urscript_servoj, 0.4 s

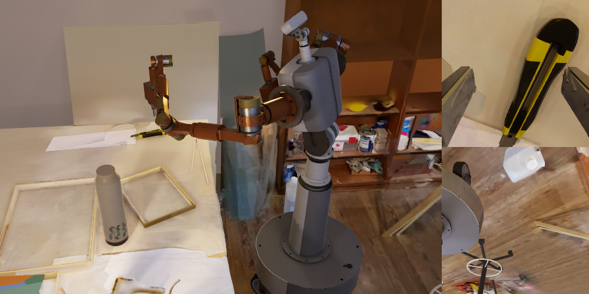R joints 127 -78 -67 -104 11 145 -4, 436 -456 -97, -31 -1 -95, 1 -100 1, 84. L joints -4 82 -46 -59 -57 111 61, 756 192 82, -1 0 -100, -91 42 0, 47. Base. Camera -492 1732 1246, 42 -71 -56, -86 -51 0
servoj([2.2142, -1.3690, -1.1624, -1.8103, 0.1897, 2.5276, -0.0727]) # right
rq_move(1) # right
servoj([-0.0646, 1.4372, -0.8097, -1.0260, -1.0008, 1.9364, 1.0641]) # left
rq_move(111) # left
set_base([0.000, 0.000, 0.0000])

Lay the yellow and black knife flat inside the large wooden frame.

servoj([-0.0270, 1.3617, -0.7928, -1.0608, -1.0205, 1.9108, 1.4227]) # left
rq_move(72) # left
set_base([0.000, 0.000, 0.0003])
